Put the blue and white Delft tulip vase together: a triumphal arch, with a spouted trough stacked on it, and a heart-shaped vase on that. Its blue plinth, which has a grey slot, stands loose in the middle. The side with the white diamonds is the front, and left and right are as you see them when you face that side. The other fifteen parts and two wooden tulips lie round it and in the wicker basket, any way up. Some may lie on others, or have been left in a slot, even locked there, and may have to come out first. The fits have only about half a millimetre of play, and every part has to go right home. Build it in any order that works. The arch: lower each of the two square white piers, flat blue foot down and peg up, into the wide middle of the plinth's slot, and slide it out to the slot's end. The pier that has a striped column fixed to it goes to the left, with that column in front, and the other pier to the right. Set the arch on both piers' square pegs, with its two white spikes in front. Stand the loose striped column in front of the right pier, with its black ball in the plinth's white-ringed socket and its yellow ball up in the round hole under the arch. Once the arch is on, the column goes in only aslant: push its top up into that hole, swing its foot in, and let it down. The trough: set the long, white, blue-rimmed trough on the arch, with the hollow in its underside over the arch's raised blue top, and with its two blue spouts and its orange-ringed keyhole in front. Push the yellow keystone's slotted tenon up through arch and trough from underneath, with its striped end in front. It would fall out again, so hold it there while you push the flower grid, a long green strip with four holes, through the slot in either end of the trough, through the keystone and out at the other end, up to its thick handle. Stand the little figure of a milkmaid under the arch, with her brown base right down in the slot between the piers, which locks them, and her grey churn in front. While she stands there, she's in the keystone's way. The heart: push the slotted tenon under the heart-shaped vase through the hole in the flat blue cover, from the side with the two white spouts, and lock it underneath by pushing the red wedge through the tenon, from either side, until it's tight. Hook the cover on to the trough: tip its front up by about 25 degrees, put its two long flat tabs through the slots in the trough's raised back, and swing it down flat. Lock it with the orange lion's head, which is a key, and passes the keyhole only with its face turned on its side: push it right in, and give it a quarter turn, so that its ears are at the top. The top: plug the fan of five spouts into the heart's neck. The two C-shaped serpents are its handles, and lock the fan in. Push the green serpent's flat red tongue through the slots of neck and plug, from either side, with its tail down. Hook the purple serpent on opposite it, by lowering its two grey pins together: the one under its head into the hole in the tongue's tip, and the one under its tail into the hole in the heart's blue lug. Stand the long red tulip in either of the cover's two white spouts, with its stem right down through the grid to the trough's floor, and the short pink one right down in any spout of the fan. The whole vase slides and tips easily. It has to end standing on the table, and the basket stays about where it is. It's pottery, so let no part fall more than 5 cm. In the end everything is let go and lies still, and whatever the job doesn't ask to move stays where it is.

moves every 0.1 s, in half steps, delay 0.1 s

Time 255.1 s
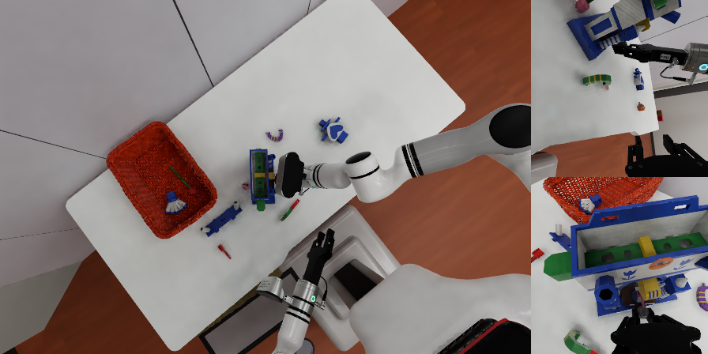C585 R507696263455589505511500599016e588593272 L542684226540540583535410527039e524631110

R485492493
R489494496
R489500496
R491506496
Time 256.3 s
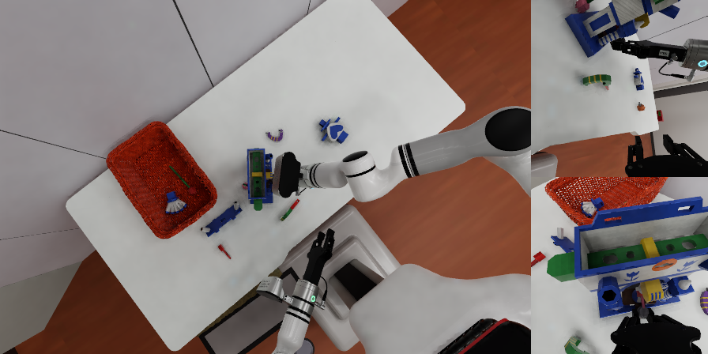C585 R506696263455589504510501599016e587593271 L542684226540540583535410527039e524631110

R492492499
R492494499
R492494501
R498492500499494504490
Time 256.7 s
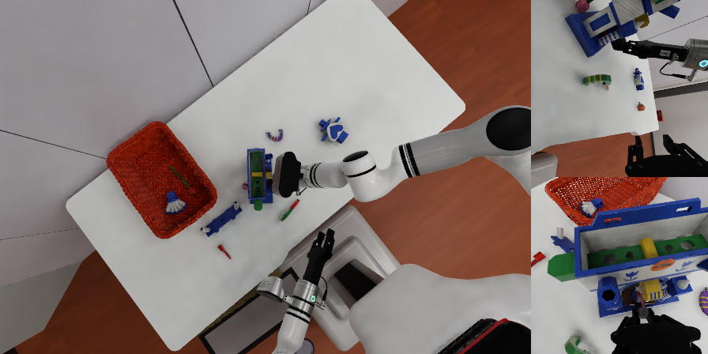C585 R506696263455589504510501599016e587592272 L542684226540540583535410527039e524631110

R504492501499490506490
R510494502499490506490
R510494502499490506490
R508494501499490506490
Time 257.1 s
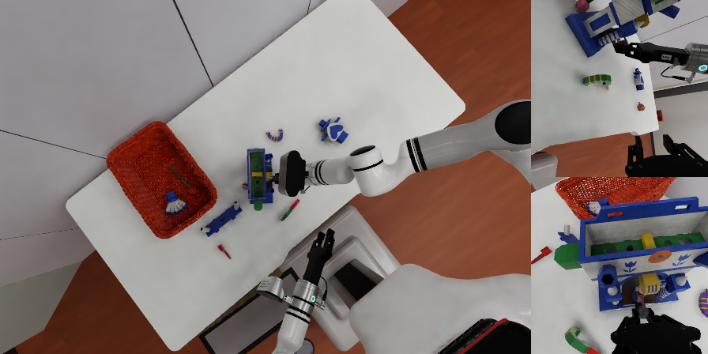C585 R508696263452588501503501600016e590592274 L542684226540540583535410527039e524631110

R508494503499490506490
R502494500499494504490
R498494502
R494494497
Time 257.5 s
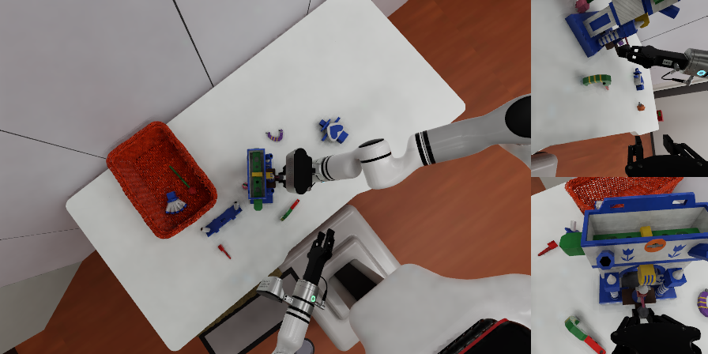C585 R511696264451587498498501600016e593592275 L542684226540540583535410527039e524631110

R492494499
R492494499
R494494499
R494496499
R492496499
R492494499
R492494497
R492496497
R492496497
R492494497
R492494497
R492496499501496496490
R490498500501494492490
R486496498
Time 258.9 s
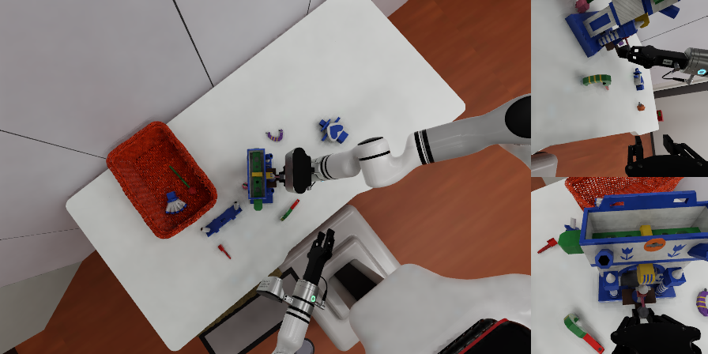C585 R511696265454589498496500600016e592591275 L542684226540540583535410527039e524631110

R489496492
R487496494
R481496494
R473496493
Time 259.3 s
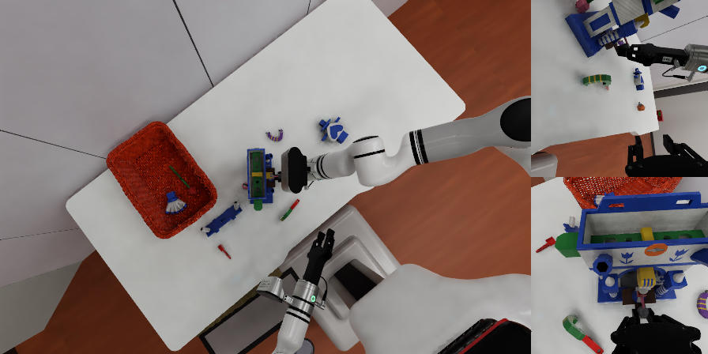C585 R510696265455589497496501600016e590591274 L542684226540540583535410527039e524631110

R467496492
R463496491
R463496493
R475496493
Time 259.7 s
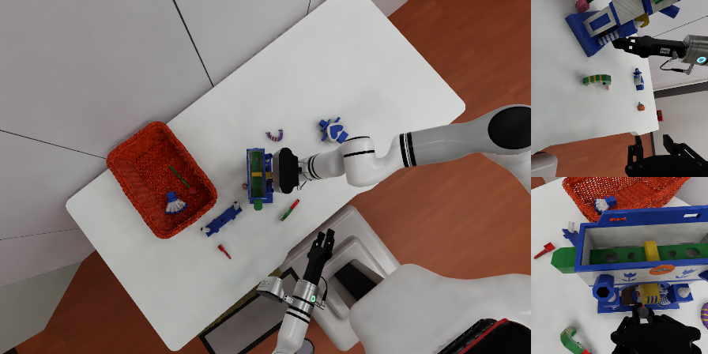C585 R504696265455589497496501600016e587593271 L542684226540540583535410527039e524631110

R481496494
R479496494
R481496494
R489496494
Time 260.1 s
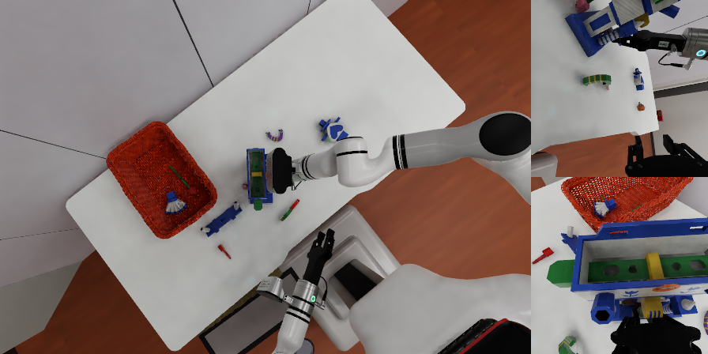C585 R501696265455589497496501600016e585594270 L542684226540540583535410527039e524631110

R493502495
R493508495
R493508495
R495508495
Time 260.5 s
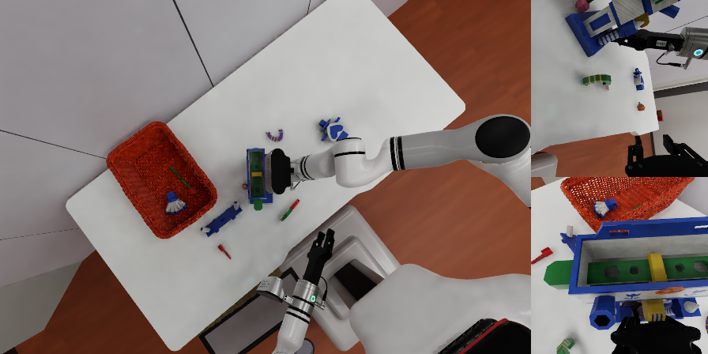C585 R501697264454589497496501600016e584595269 L542684226540540583535410527039e524631110

R495510495
R495510495
R495504495
R495500495
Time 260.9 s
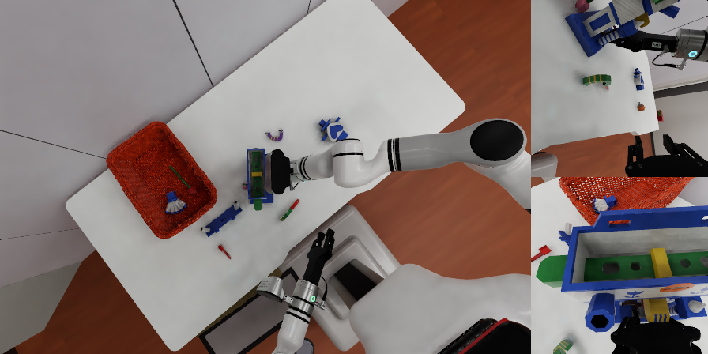C585 R501699264454589497496501600016e584597268 L542684226540540583535410527039e524631110

R495498495
R495498495
R495498495
R495498495
R495498495
R495498495
R495498495
R497498495
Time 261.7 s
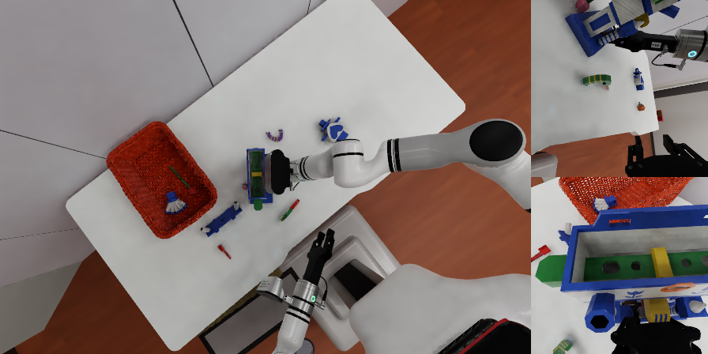C585 R501699264454589497496501600016e584597268 L542684226540540583535410527039e524631110

R496498497
R496498497
R496498497
R496498497498500500520
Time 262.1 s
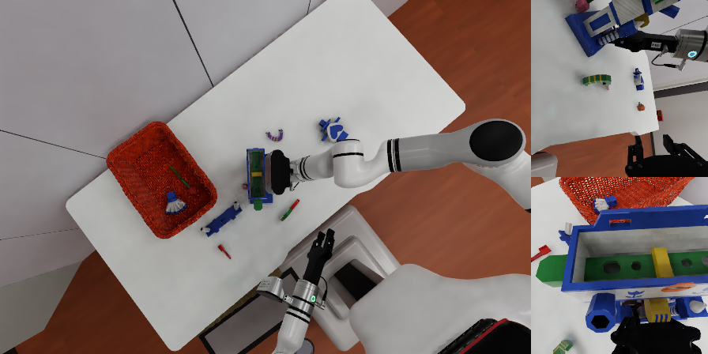C585 R501699264454589497495501600016e584597268 L542684226540540583535410527039e524631110

R496498497498500500520
R498498498500500500515
hold
hold
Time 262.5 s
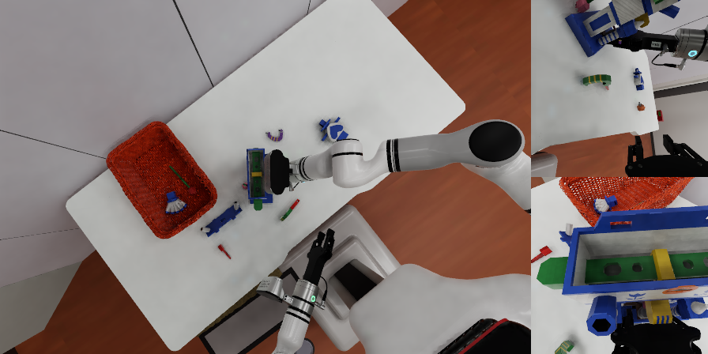C585 R501699264455589497496501600034e584597268 L542684226540540583535410527039e524631110

R498498500
R498498500
R504486501
R510474502
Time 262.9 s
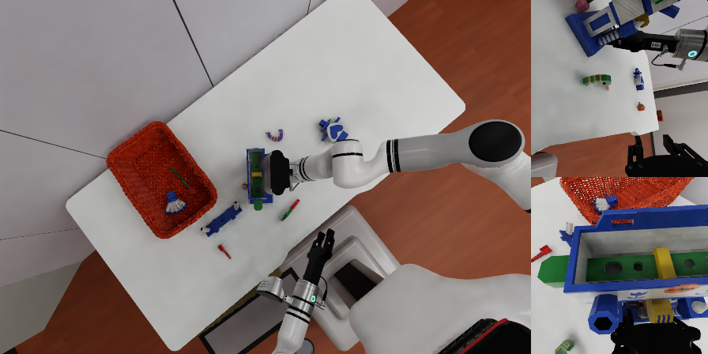C585 R501699263455589497495501600034e584596268 L542684226540540583535410527039e524631110

R517454507
R526440513
R518460515
R505488515
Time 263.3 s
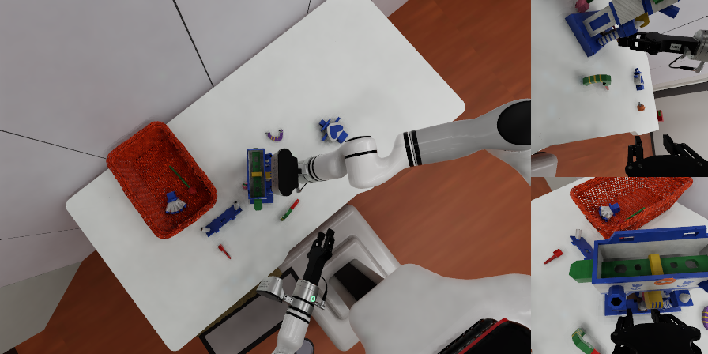C585 R505690263454589496495502600034e587590273 L542684226540540583535410527039e524631110

R501500504
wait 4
R495516505501500504500
R489528506501502508500
R494528499501502506500
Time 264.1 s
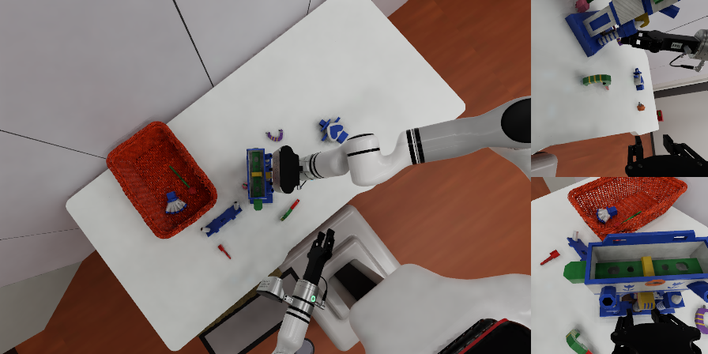C585 R504691265452588498495500600034e588590273 L542684226540540583535410527039e524631110

R492522497
R491518496
R492516497
R492514497
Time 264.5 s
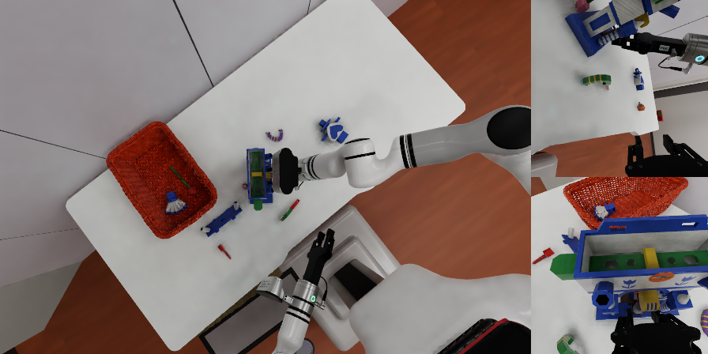C585 R502696265451587499496499600034e587594271 L542684226540540583535410527039e524631110

R492514497
R492514497
R492512497
R496508497
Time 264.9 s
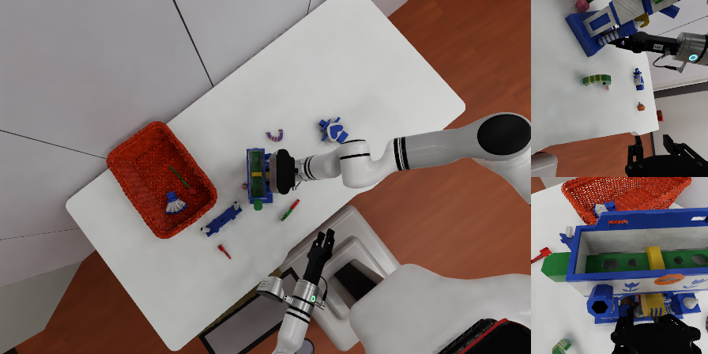C585 R501698265451587498496499600034e586596270 L542684226540540583535410527039e524631110

R499504496
hold
hold
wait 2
R498500500500500502466
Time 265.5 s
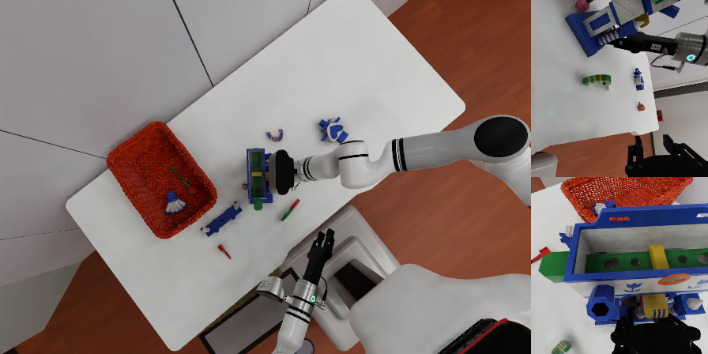C585 R501699265451587498496500600034e586597269 L542684226540540583535410527039e524631110

R498500500500500502466
R500500500500500500480
R502500500500500500486
R502500500500500500486
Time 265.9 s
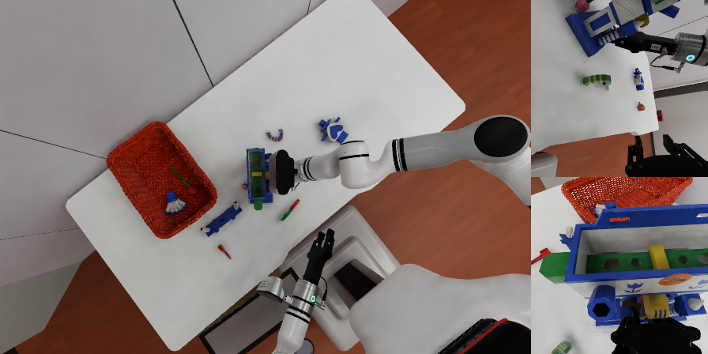C585 R500699264450587498496500600016e586597269 L542684226540540583535410527039e524631110

R500500500500500500486
R508498501
R516498501500504500490
R525500498500512500490
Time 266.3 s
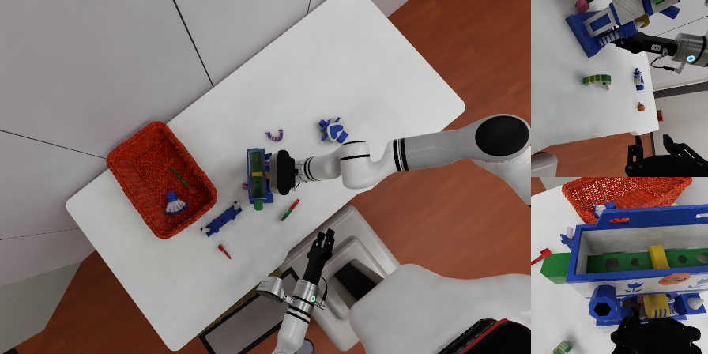C585 R501699264449586498497500600016e587597270 L542684226540540583535410527039e524631110

R529500499502516498490
R520500502504506499490
R516500501502510498490
R520502500500522498490
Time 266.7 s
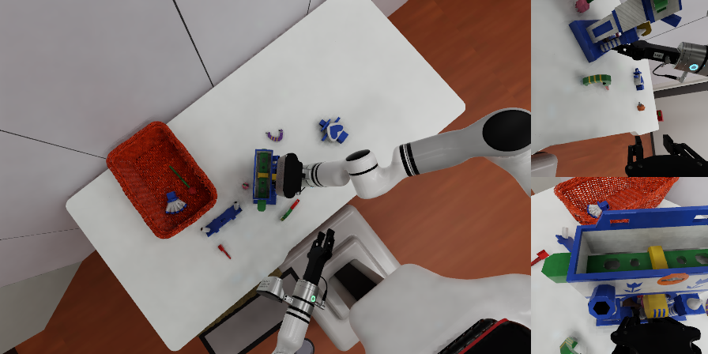C585 R505699263449586503507501600016e588595271 L542684226540540583535410527039e524631110

R516502501502514498490
R515504497502514498490
R517504495500520498490
R515504495500516498490
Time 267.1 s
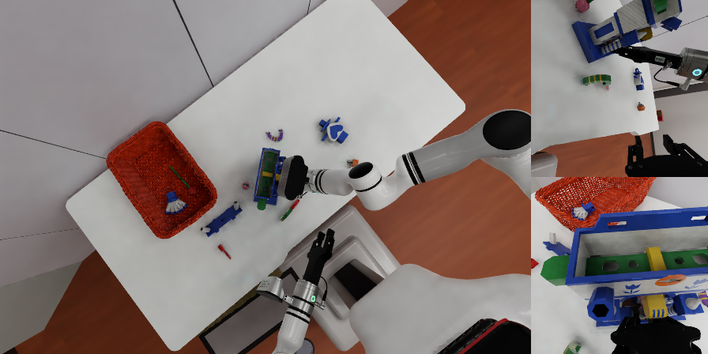C585 R508698263451586511523500597016e591599271 L542684226540540583535410527039e524631110

R513506496500514500490
R515506497500516500490
R513506496500510498490
R506504499
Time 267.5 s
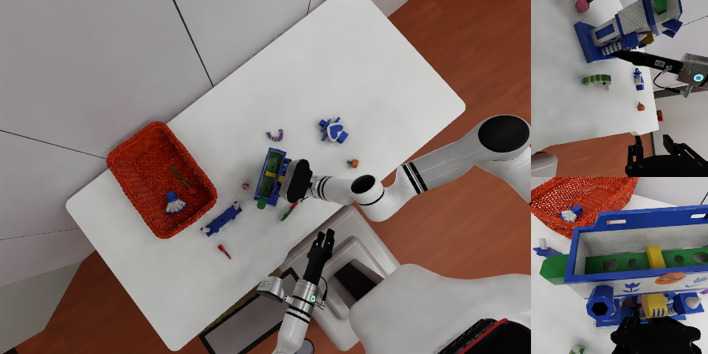C585 R509699262451586516532501595016e591602270 L542684226540540583535410527039e524631110

R504502499
R504502499
R504502501
R504502501
R504502499
R504502499
R504502501
R504502501
R504502501
R502502500
R504502501
R502502498
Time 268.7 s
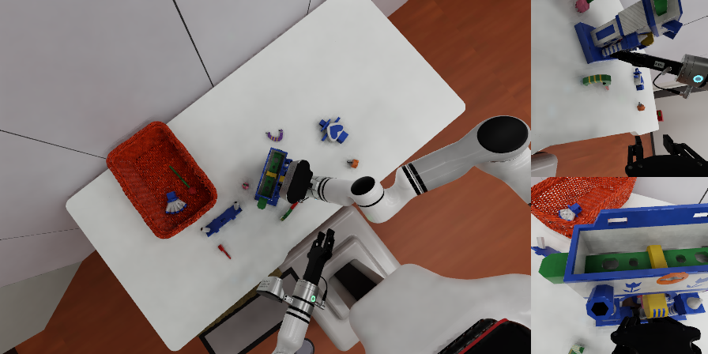C585 R510699262452586516532500595016e591602270 L542684226540540583535410527039e524631110

hold
R502502500500500498520
R502502500500500500520
R502500500500498500516
hold
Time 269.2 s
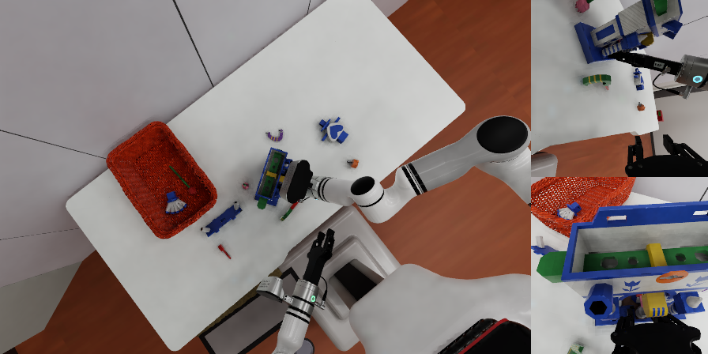C585 R510699262452587516532500595033e591602270 L542684226540540583535410527039e524631110

hold
hold
hold
R504488499
R511476496
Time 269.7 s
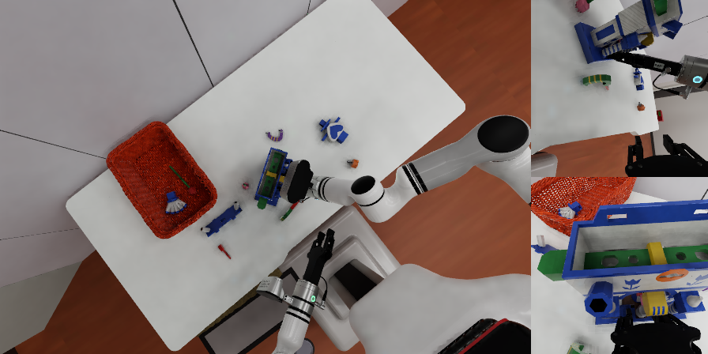C585 R511699261453587515532501595035e592601271 L542684226540540583535410527039e524631110

R521458496
R529444495
R518464501
R505490507
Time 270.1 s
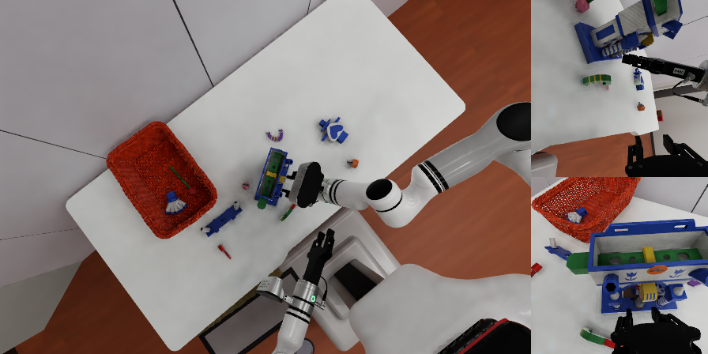C585 R515691259452587515531501595035e595598274 L542684226540540583535410527039e524631110

R501500504
hold
hold
R523502520497506493513 L475504502495492495482
R546504539492510486513 L451508503490484490482
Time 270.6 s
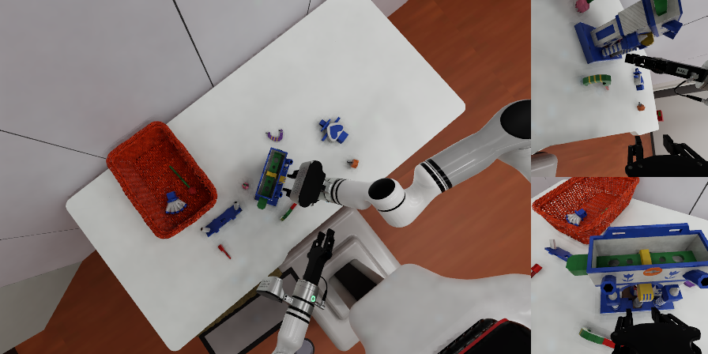C585 R516690260453587515532501595037e596596275 L541684226539540583533410528036e524631110

R554504552490510486508 L438510503490484490489
R532502534495508493500 L465508500493492495500
R535502533496510491500 L465506502493490495500
R547504535492508486500 L451508503490486490500
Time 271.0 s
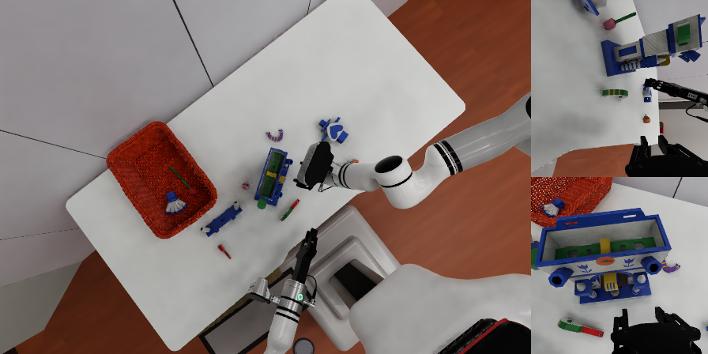C585 R525691268462591513538503593047e600591278 L532685227534543584523410537022e521631111

R556504553493512484500 L438510503490482490500
R531502532494508491500e519496506 L465508502494490497500
R531502532494508491500e519500506 L465508502493490495500
R548506537492510486500 L449508503490486490500
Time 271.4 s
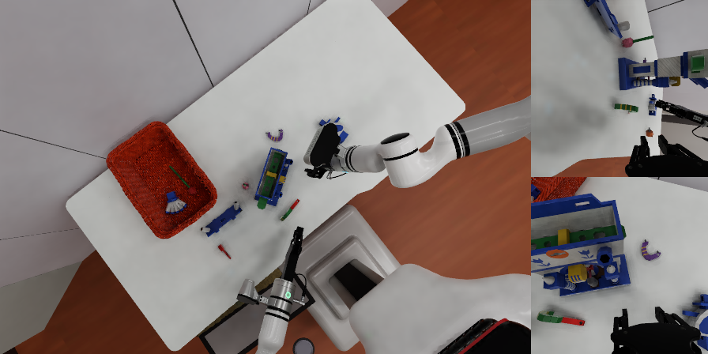C585 R533692275471595510542504590047e603588280 L522687227528546584513411545022e518631111

R560506549493514484500 L437510503491484492500
R533502530496510491500 L463506501495490495500e495502505
R534504528496510491500 L463506501495488493500
R545504534492508486500 L453508504492484490500
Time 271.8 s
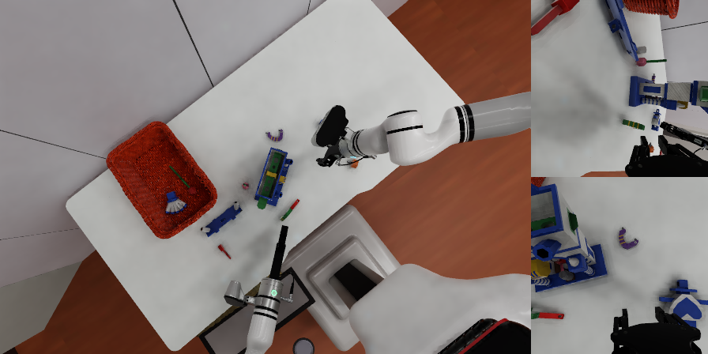C585 R543693283481598507549504587047e606587281 L512688228522550584500414551022e514630112

R558506549493512482500 L440510504490482490500
R534502528496510491500 L463506503494490497500
R534504526496510491500 L463506503497490495500
R546504537494510487500 L451508503494484489500
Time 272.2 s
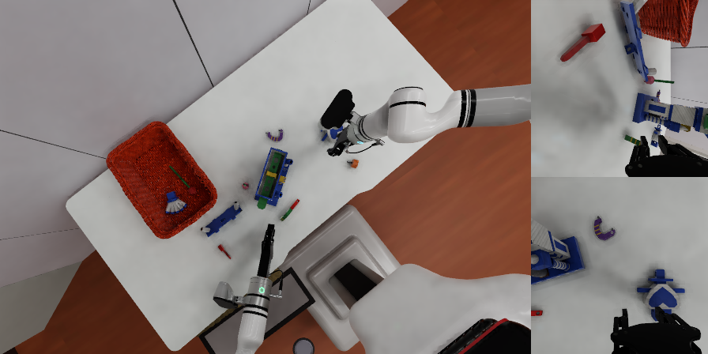C585 R552694290489599504554502584047e607587281 L503690228517553583491417554022e512630114

R557506545495512483500 L438510503492480488500
R531506522496508491500 L463506501494490497500
R506504501 L457506502495488495500
R497502493 L444508504494482489500e491506517
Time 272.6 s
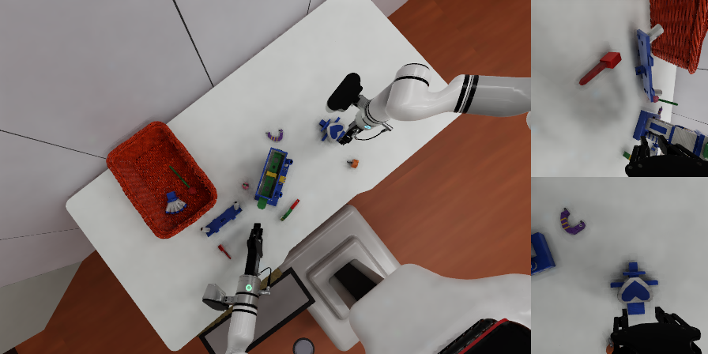C585 R560694298498600503560499580047e607587281 L494691229511555583478420556022e508630115

R499502496 L440508504495482493500e491506517
R499502496 L475504506497492495500
R499502496 L477504504499492496500
R499502496 L469504503497490495500
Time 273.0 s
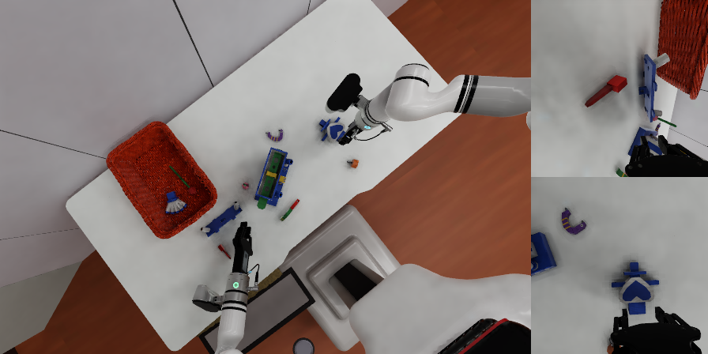C585 R560694297498600502560500580047e607587281 L484693229505557582467424556022e506631118

R499502496 L471504503497490495500
L475502502498494498500
L480504500498494498500
L484502501498494498500
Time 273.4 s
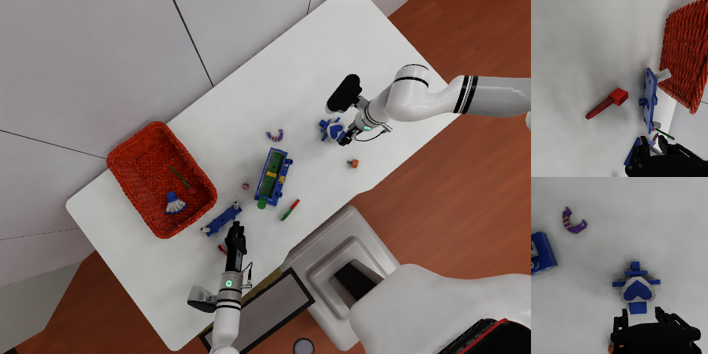C585 R560695297497600502559500580047e607588280 L480693230503559581461426555022e505631119

L484502501
L482502501498496500500
L484500501498494498500
L490500500
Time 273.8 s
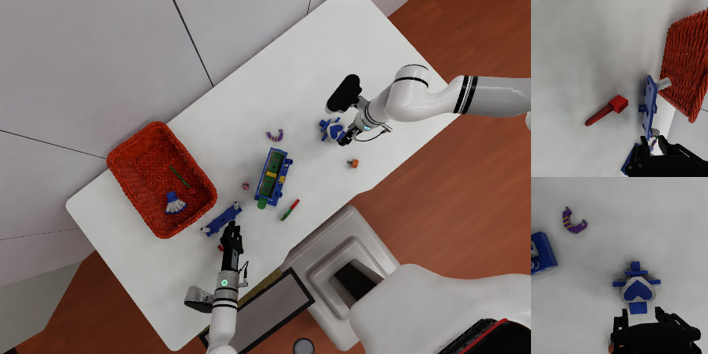C585 R560695297497600502559500580047e607588280 L476694230500559580457427554022e503631120

L494500501
L496500501
hold
hold
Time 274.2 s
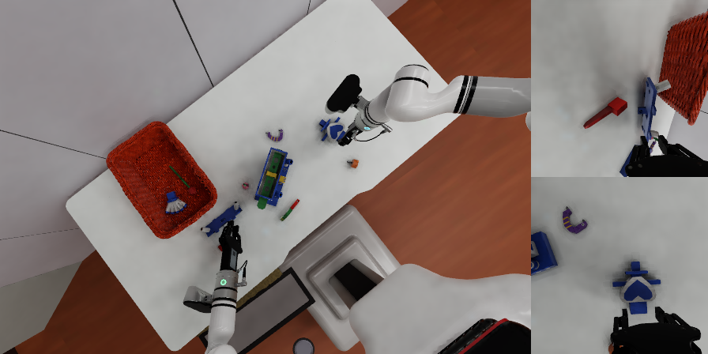C585 R560695297497600502559500580047e606588280 L476694230500559580457427554022e503631120

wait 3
R500514502498500498500
R498526502
R499526496
R498522498
R502514502
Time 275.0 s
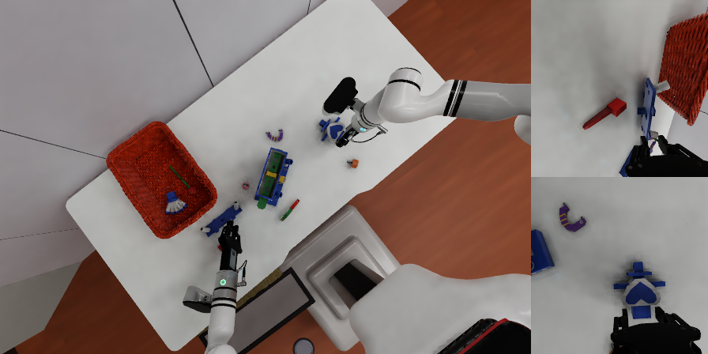C585 R559699297498600501560500580047e604591279 L476694230500560580457427554022e503631120

R502512500
R502514500
R502516500
R502516502
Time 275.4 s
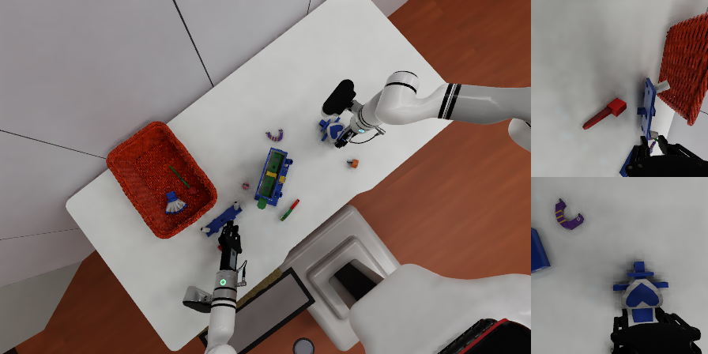C585 R559702297498600501560500580047e604593279 L476694230500560580457427554022e503631120

R502512502
R502506500
hold
hold
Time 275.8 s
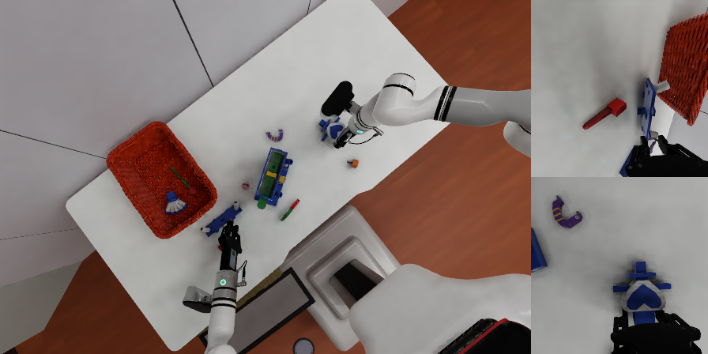C585 R559704297498600501560500580047e603594278 L476694230500560580457427554022e503631120

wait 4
R502500500500498500460
R502500500500498500460
R500500500500500500467
R500498502500500500471
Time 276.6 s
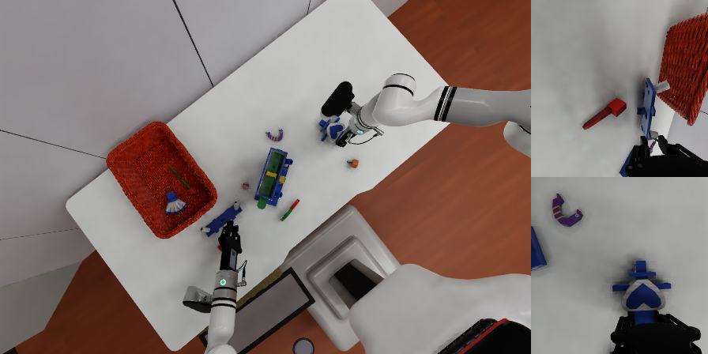C585 R559704297498600501559500581030e603594278 L476694230500560580457427554022e503631120

R500498502500500500471
R500498502500500500471
R502482502
R500466500
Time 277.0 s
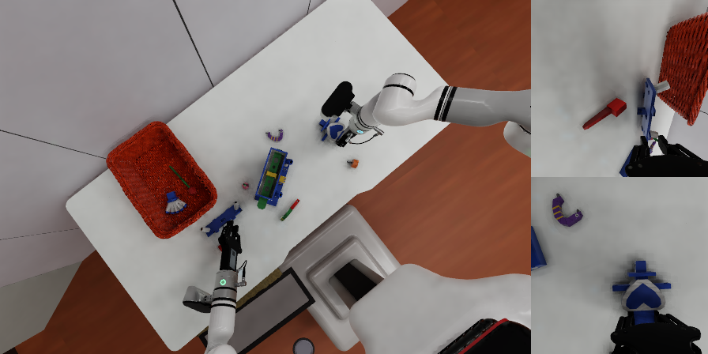C585 R560703296499600500559500581030e604593278 L476694230500560580457427554022e503631120

R497444506
R499432506
R499456508
R499484508
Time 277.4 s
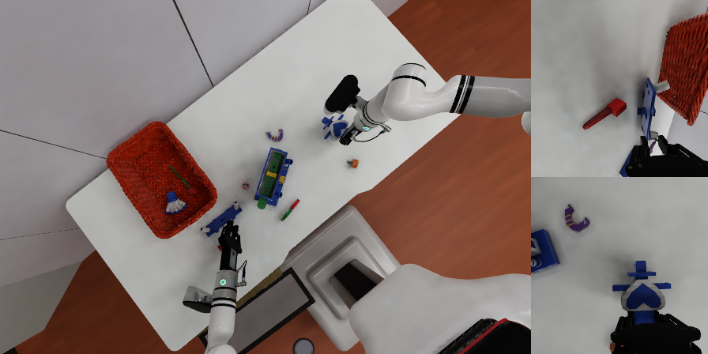C585 R559694296498600501559500581030e606588280 L476694230500560580457427554022e503631120

R500496502
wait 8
L502508511
L503516519
L506516523
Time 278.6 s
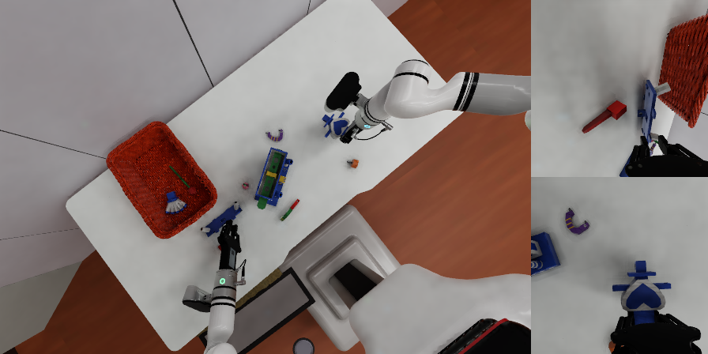C585 R559693297498600501559500581030e606587280 L475695231499560580457427554022e503631121

L506512521
L505506515
L506506513
L504508513
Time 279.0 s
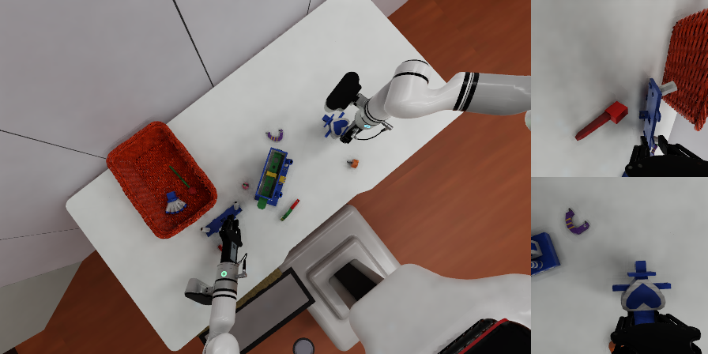C585 R559693297498600501559500581030e606587280 L475697235499560580457427554022e502633125

L506508513
L503508515
L504508511
L505502507
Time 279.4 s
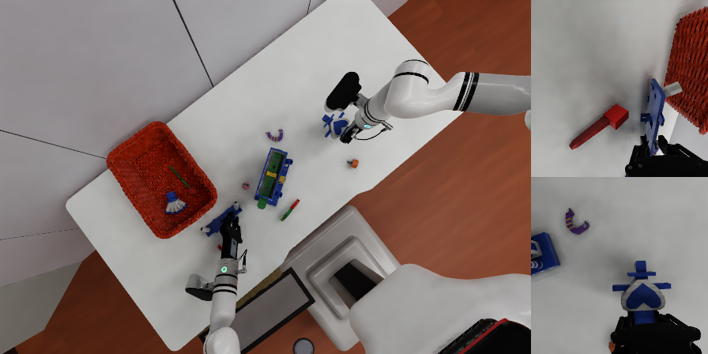C585 R559693297498600501559500581030e606587280 L475699236499560580458427554022e502633126

L506500503
L506500503
L506500503
L504500503
L504500503
L504500503
L504500503
L504500501
L504498501
L504498501
L504500501
L504500501
L504500501
L504500501500500500478
L504500501500500500478
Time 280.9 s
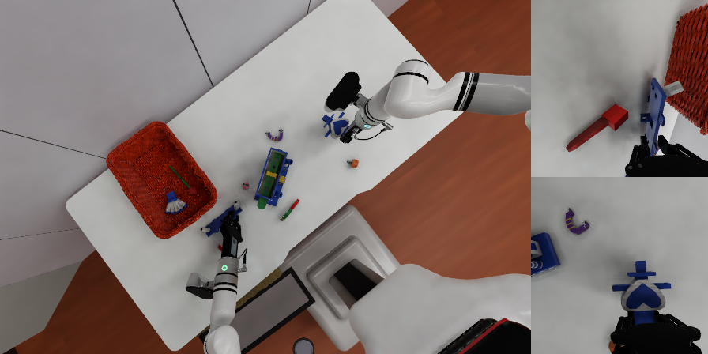C585 R559693297498600501559500581030e606587280 L475699237499560580458427554016e502634127

L504500501500500500490
hold
L504500501
L504500501
